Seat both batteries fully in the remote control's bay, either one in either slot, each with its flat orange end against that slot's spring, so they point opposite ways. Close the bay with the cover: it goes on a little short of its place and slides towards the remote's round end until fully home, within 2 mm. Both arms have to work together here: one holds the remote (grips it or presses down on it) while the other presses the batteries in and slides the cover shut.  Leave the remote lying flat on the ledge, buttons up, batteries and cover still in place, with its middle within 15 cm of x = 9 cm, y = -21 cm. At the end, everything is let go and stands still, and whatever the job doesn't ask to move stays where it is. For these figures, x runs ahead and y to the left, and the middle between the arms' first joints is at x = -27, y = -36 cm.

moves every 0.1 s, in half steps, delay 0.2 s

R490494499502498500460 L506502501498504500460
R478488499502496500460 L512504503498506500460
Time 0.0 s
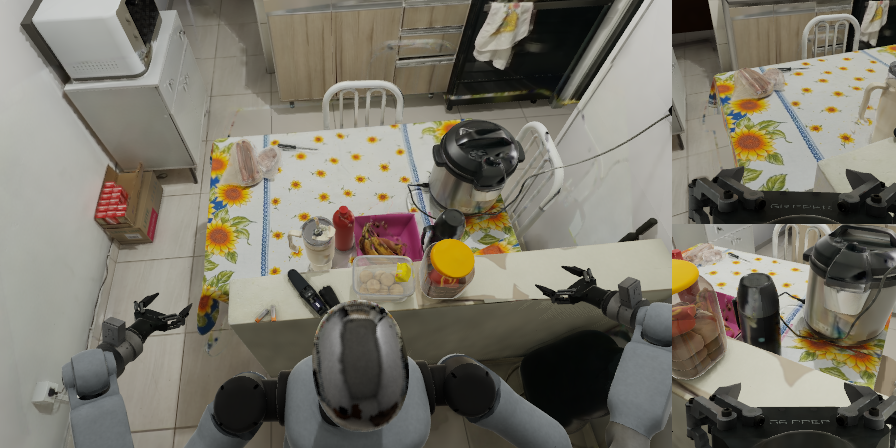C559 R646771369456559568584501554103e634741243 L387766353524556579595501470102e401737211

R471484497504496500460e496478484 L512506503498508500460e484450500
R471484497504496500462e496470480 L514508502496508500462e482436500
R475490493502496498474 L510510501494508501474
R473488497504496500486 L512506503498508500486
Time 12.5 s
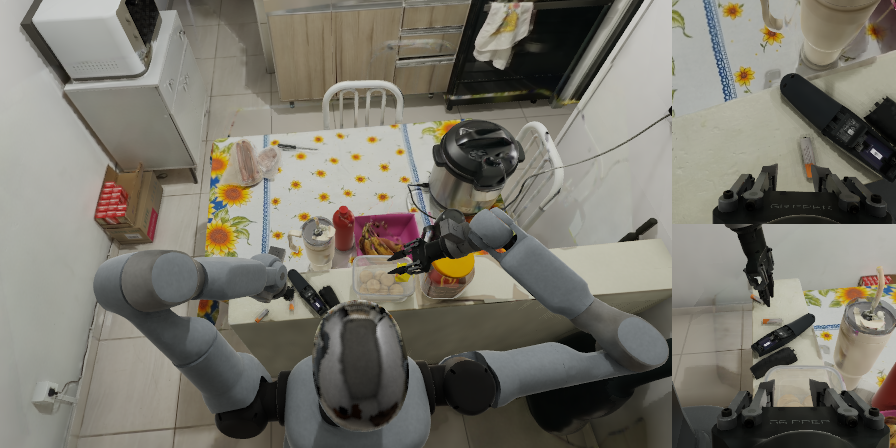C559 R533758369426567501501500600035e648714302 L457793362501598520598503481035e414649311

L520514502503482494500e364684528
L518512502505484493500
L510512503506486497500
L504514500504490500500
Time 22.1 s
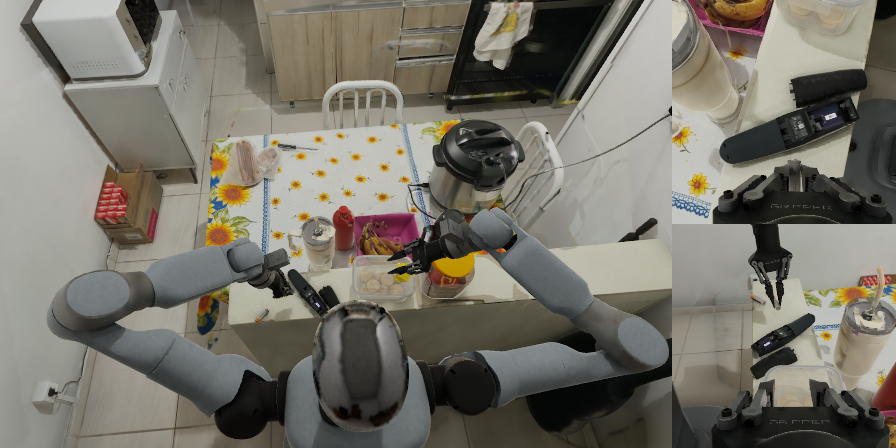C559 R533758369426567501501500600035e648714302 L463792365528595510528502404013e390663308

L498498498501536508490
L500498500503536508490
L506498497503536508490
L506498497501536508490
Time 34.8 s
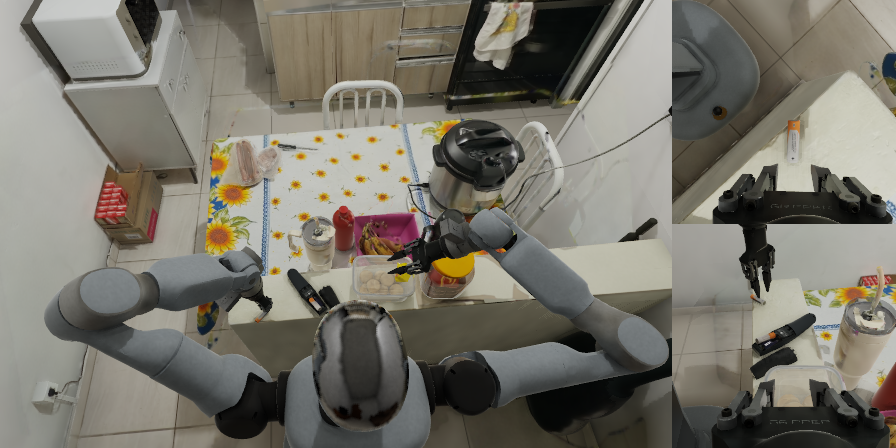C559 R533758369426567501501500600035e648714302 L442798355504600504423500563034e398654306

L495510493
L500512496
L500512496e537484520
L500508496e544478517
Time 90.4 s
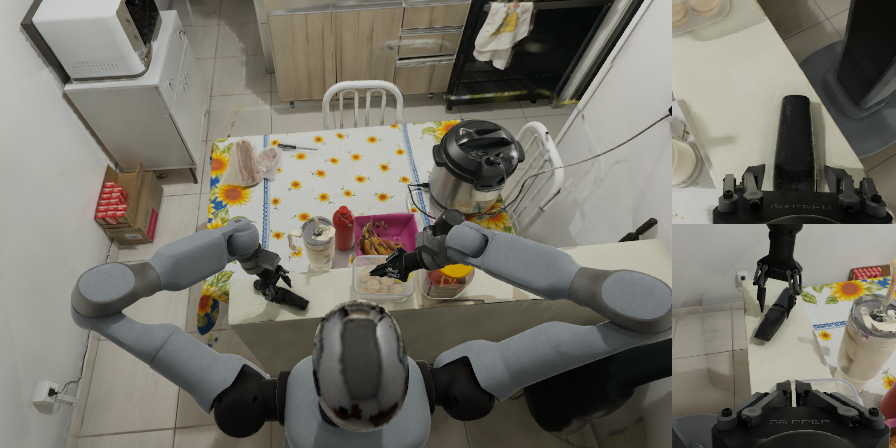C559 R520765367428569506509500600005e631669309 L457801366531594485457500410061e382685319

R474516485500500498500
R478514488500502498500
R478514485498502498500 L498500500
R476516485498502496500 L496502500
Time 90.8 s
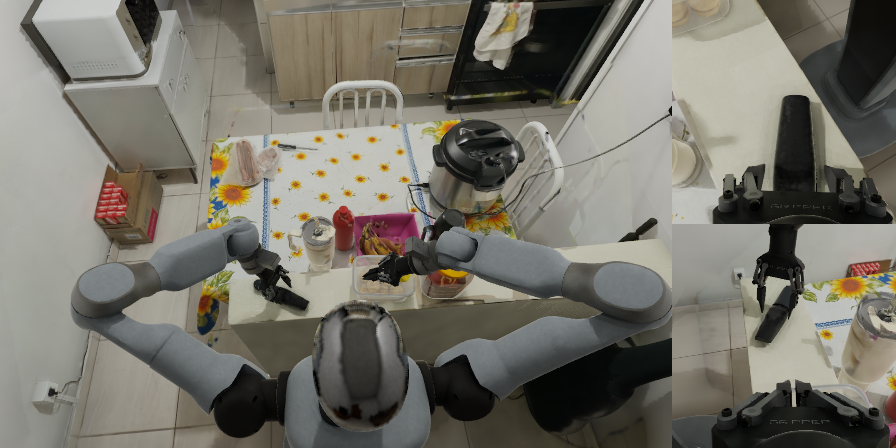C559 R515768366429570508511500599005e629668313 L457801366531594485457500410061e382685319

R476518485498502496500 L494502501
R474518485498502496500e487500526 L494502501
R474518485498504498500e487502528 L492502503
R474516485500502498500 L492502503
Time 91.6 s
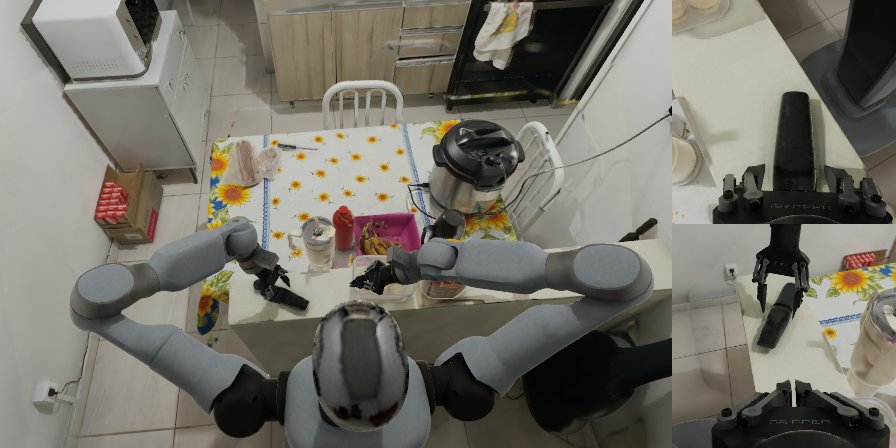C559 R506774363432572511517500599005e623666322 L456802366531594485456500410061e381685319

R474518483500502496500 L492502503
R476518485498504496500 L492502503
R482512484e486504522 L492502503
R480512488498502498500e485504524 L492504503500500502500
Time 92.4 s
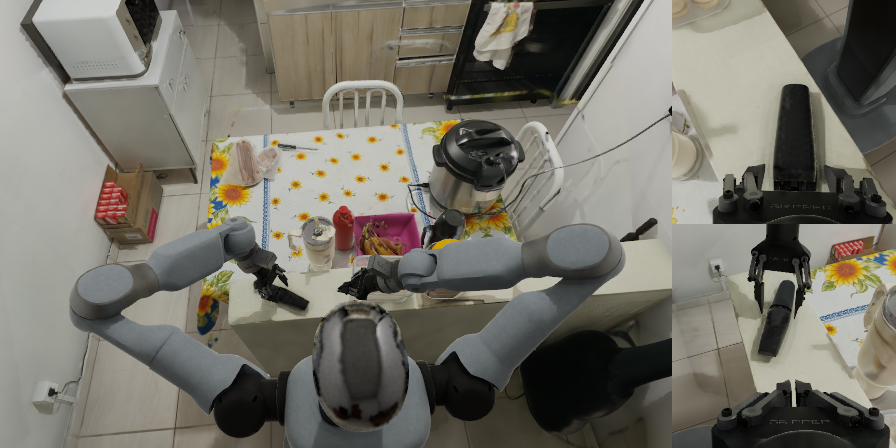C559 R497779361436575516524501597005e614665333 L454802367530594485456500410061e381685318

R480514484498502496500 L492502503
R478516488498506496500 L491504505500500502500
R476518487498504496500 L489504505
R480516486498504496500 L490504503
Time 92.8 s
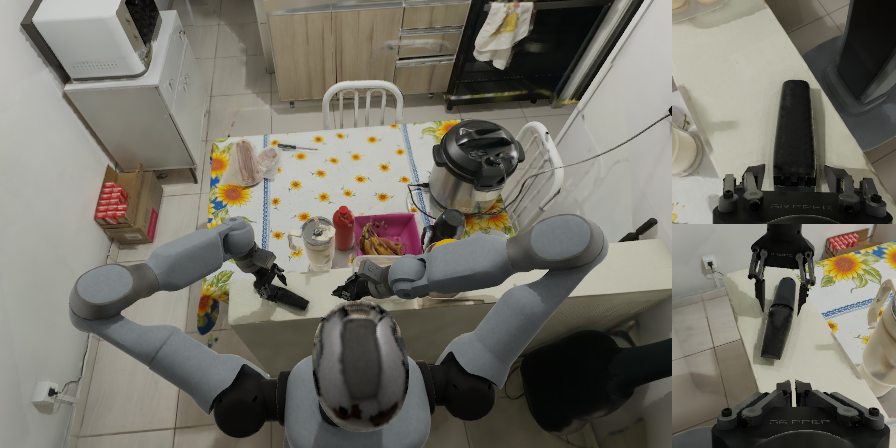C559 R492782359438577518529501596005e606664339 L453802368530594486457500410061e381685318

R478516488500506496500 L490504503500500502500
R476518489500506496500 L490504503
R478520485497506494500 L488504503
R478522488497508494500 L486504504500500504500
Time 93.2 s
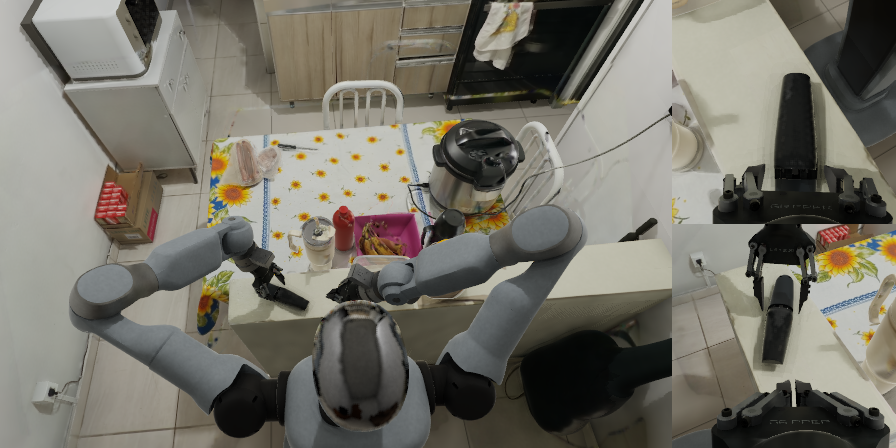C559 R488785358442578521534500594005e598664345 L452803369529595486456500410061e381685318

R477520491499508494500 L487504506
R483518492500506496500 L491502505
R485516494500506496500e475518525 L489502505
R487520495498506496500e477524527 L488504503500500502500
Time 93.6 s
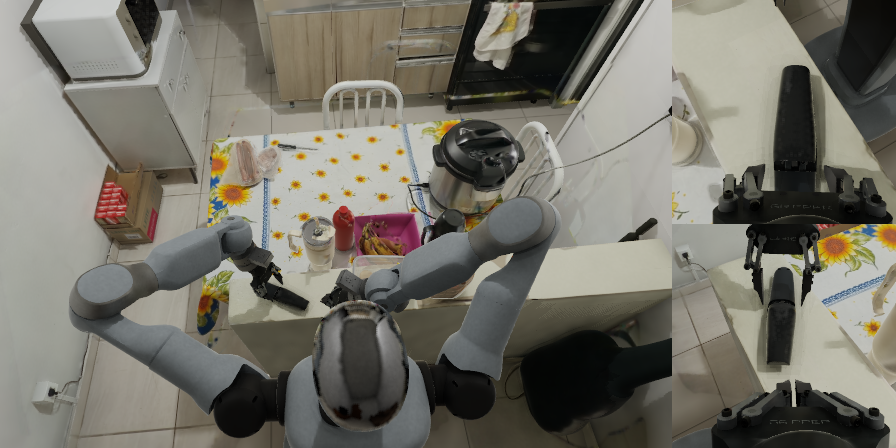C559 R484789357446581523539500592005e590665350 L450803369528595487456500410061e381685318

R485516492498504498500 L488504503
R490516497 L489504505500498502500
R489516495 L489502505
R492514497e500528520 L489502505
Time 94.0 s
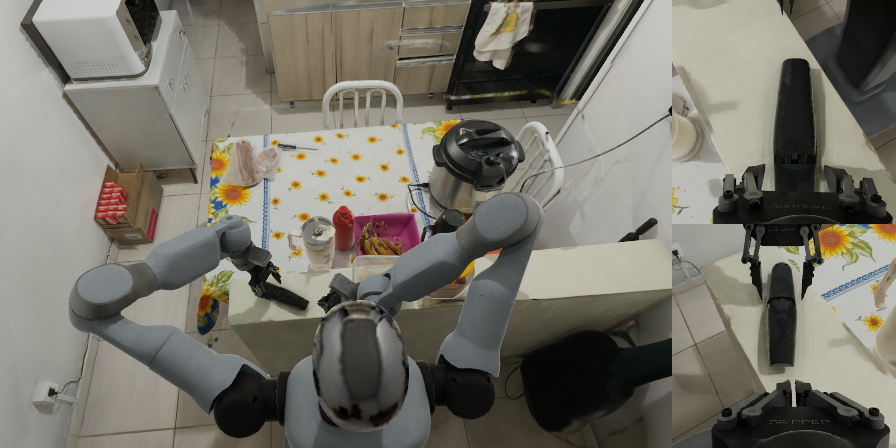C559 R482792356448582525543500590005e585669355 L448803370527595487456500410061e381685318

R494514499e506532519 L489504505502500502500
R494512499 L489504505
R496512498 L490502503
R496508498 L492502503
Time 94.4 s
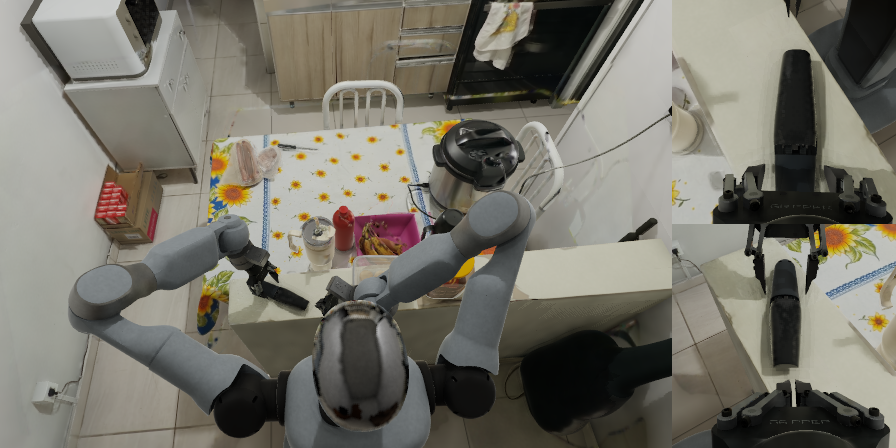C559 R480795356448582525543500590005e584673358 L446804371526596488456500410061e381686318

R498510498e507524511 L493502505500500502500
R496510500e510530513 L491502505
R496508498 L490504503
R496506500 L490504503500498502500
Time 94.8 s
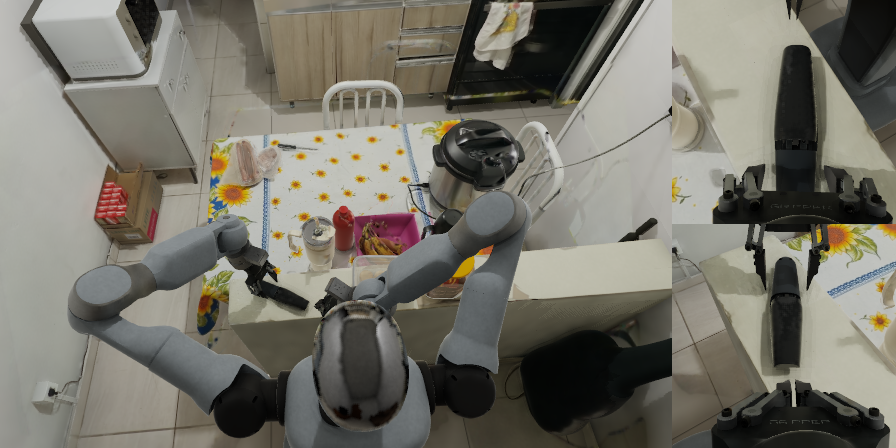C559 R480797356448582525543500590005e584676360 L445804372526596488456500410061e381686317

R496508500 L490504501
R496508498e505522509 L490504503500500502500
R498510498e507526511 L491502505
R498506498 L492502503
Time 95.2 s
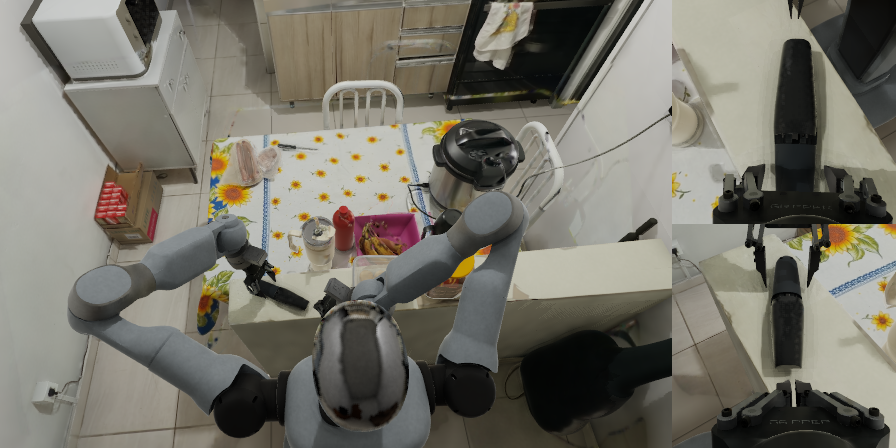C559 R479798356448582525543499590005e584679362 L444804372525596488457500410061e381686317

R498506500 L492504503500500502500
R496506500 L490504503
R496506500e505520507 L490502503
R496508498e507524509 L490502503
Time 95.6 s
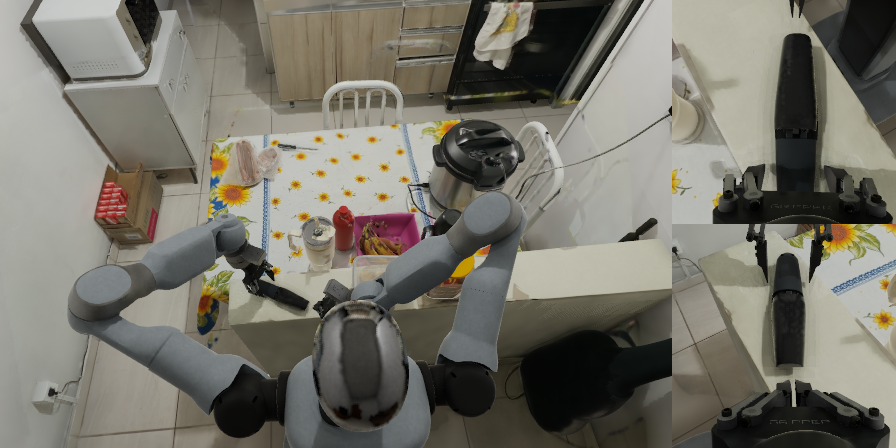C559 R478799356448582525543500590005e585683363 L442805373524596489456500410061e381686317

R496508498 L488504503
R498506500 L490504503
L494504501
hold
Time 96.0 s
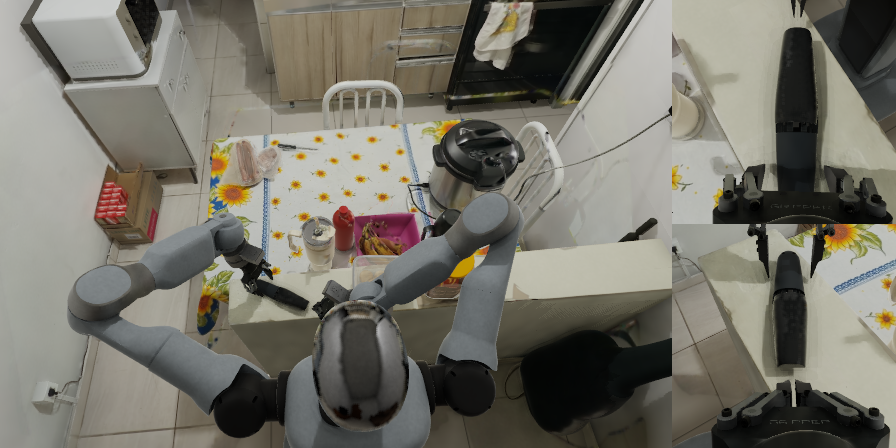C559 R478801356448582525543500590005e585685364 L441805374524596489456501410061e380686317

hold
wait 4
L500500500500500502465
L500500500500500502465
L502498500500500500475
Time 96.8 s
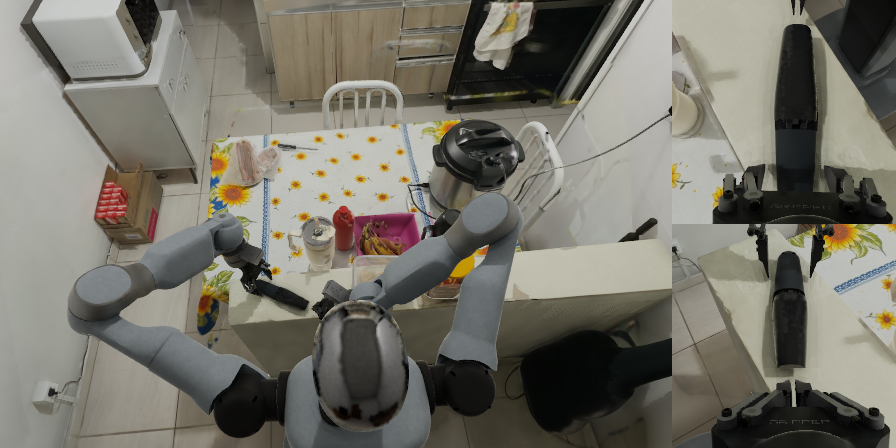C559 R478801356448582525543500590005e585685364 L441805374524597489457500410056e380686317

L502498500500500500487
L502500500500500500487
L502500500500500500487
R492500503
R485500506
R481500508
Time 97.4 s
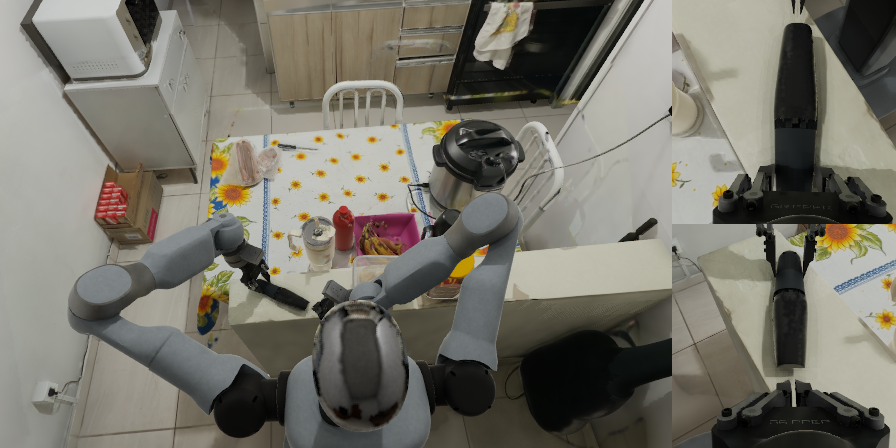C559 R477801356448582525543500590005e584686365 L440805374523597489457500410040e381686318

R483498506e501520508
R485498506e505524507
R485496506
R487496510
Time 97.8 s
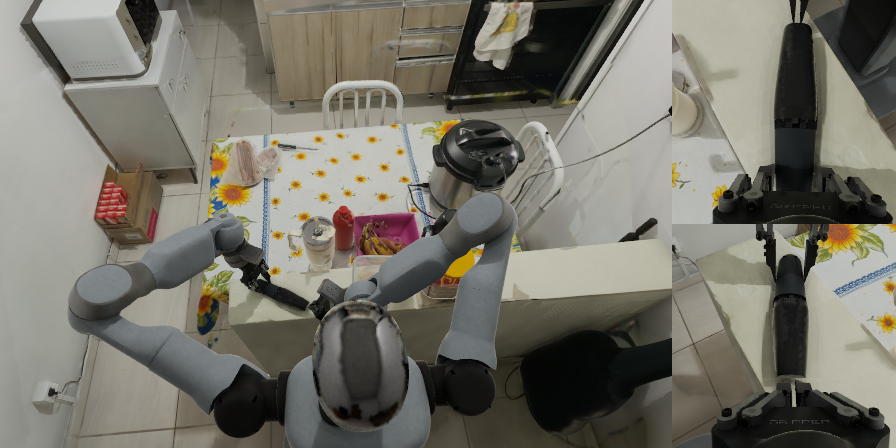C559 R475802357449582525543500590005e583687366 L441805374523597489456500410040e381686318

R487496508
R487496506e505520505
R488496503e509524507
R490494503
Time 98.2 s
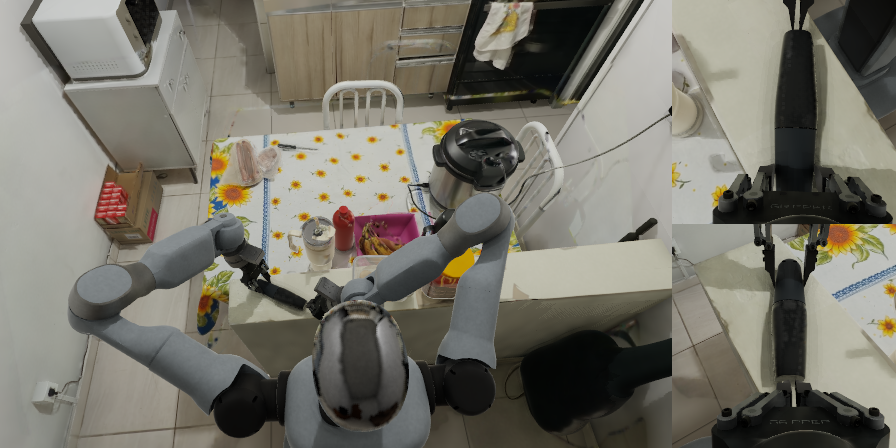C559 R473802358449582525543499590005e583690367 L441805374523597489457500410040e381686318

R493492507
R500492504
R506492499
R509494495
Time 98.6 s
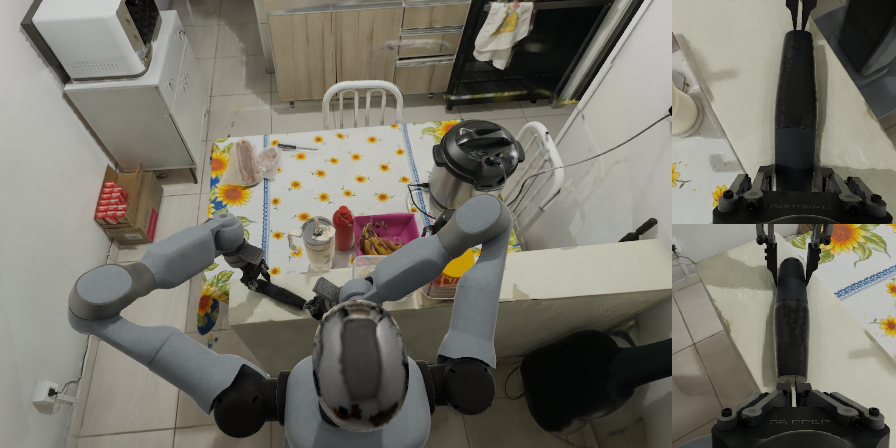C559 R472802358449583524543500590005e583692367 L441805374523597489457500410040e381686318

R511496495
R512498497e520512498
R510496497e520514498
R507492493
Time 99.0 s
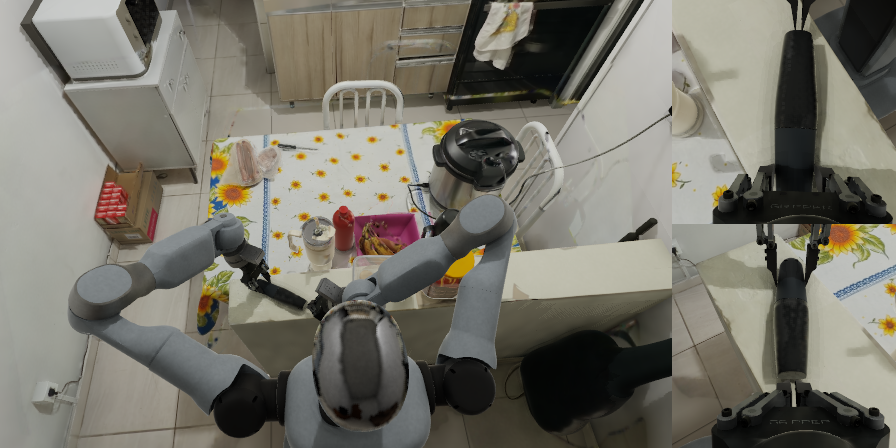C559 R474801358449582525543499590005e586692367 L441805374523597489457500410040e381686318

R505490493
R505490495
R508490497
R508490497
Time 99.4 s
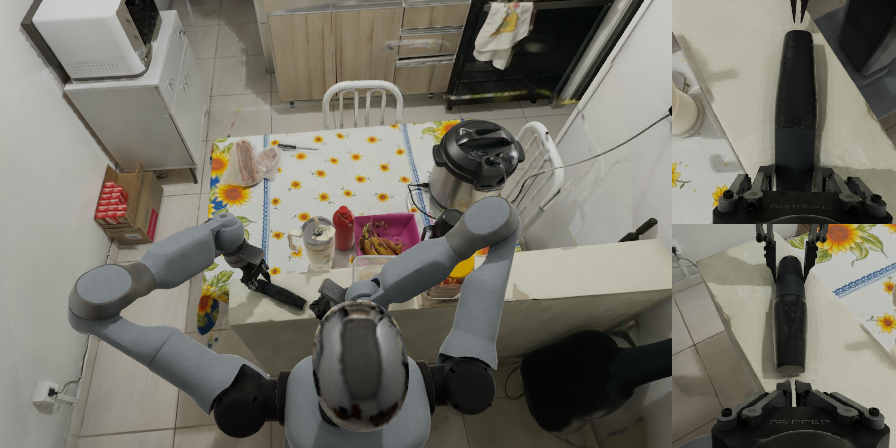C559 R475801357448582525543500590005e588693366 L441805374523597489457500410040e381686318

R507492495
R507492493
R507492495
R508492497
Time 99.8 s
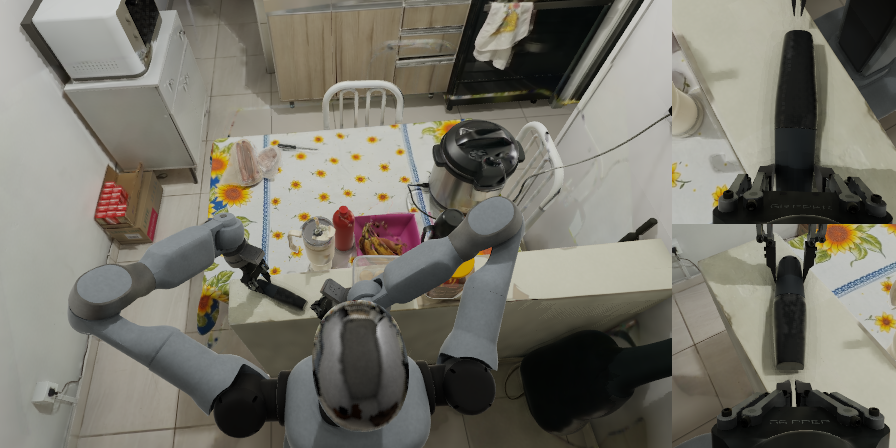C559 R477799356448582525543500590005e590693365 L441805374523597489457500410040e381686318

R508492497
R505494495
R503496496
R502496498
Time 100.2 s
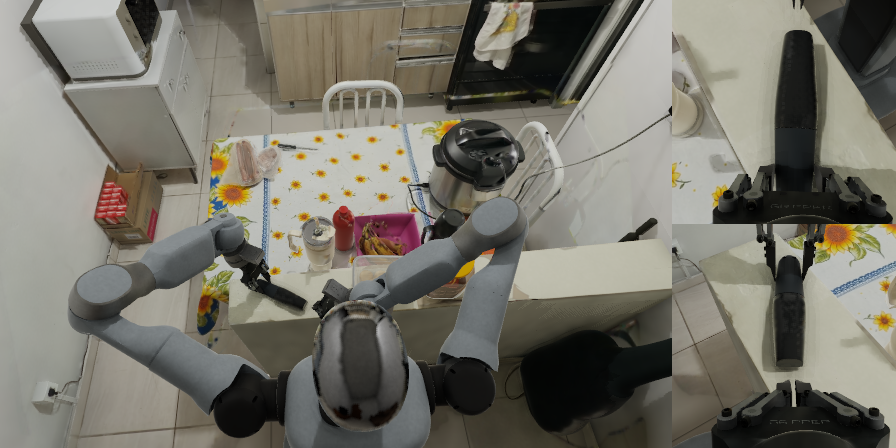C559 R478799355448582525543500590005e591692365 L441805374523597489457500410040e381686318

R502496500
hold
hold
hold
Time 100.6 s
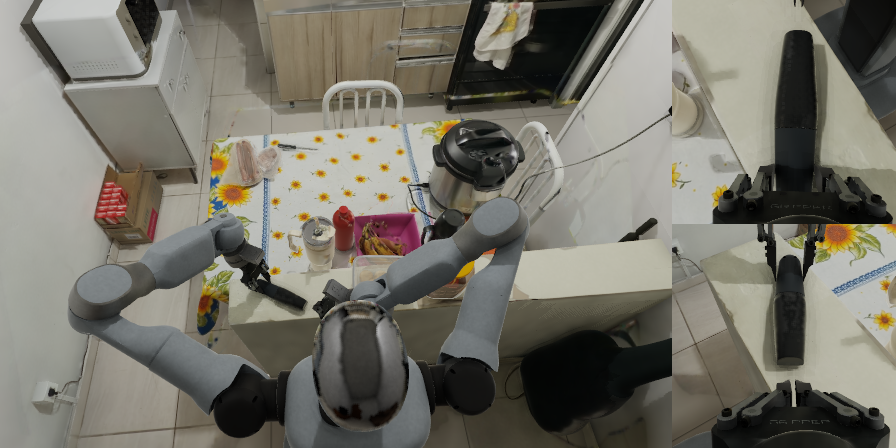C559 R478798355448582525543500590005e592692364 L441805374523597489457500410040e381686318

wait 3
R505490505500498504540 L500492500
R507480509501496506540 L500484500
R512478513501498506540 L502480502502498498490
R512476513501498508535 L502480502
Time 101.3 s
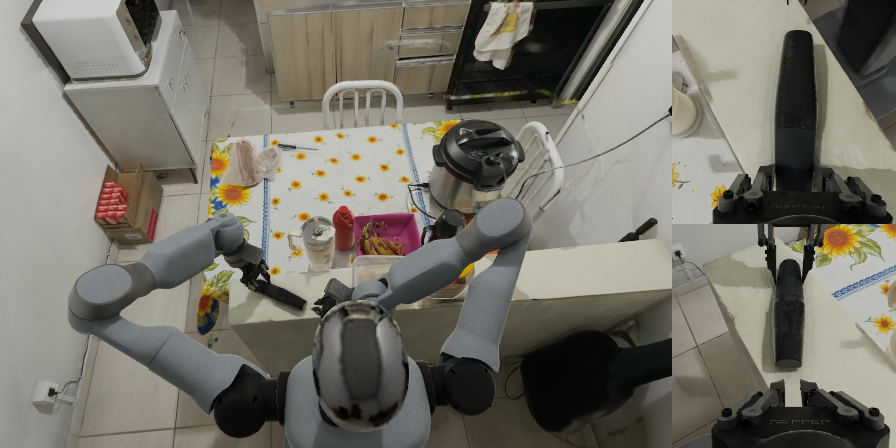C559 R479796356446581524542500591025e594691363 L441804373523597488456499410040e381686317

R511476511501498508524 L500480500
R511478511501498508512 L502480502500500498490
R511478511501496508500 L502480502
R509490507 L500488504
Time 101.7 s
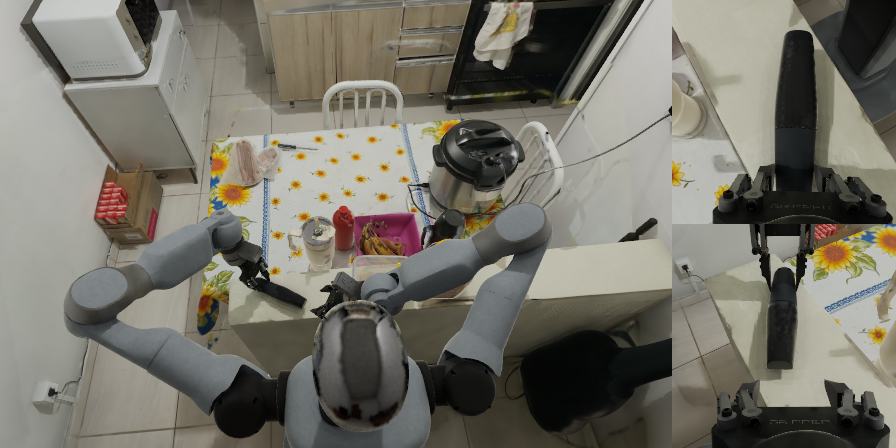C559 R480790358441577524540502592069e603690358 L441800373524596488457500410040e380685315

R509488509500500504500 L503488506499498494490
R509482507501496506500 L505484505499496490490
R512478513503496508500 L503482508501496490490
R512478513501498508500 L505482505501496490490
